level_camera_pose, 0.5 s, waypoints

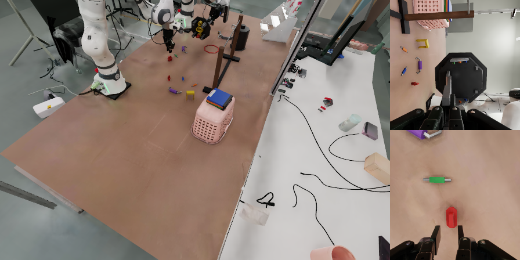R -156 781 1312, 0 100 1, 59 1 -80, 30. L 132 582 1377, -42 10 -90, -4 -99 -9, 6. Camera 871, 5 81 58, 100 -6 0
R461695578500600501559501420030 L533646594458510410496401491006

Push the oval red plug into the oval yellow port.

R461708578500600501560501420030 L533646594458510410496401491000
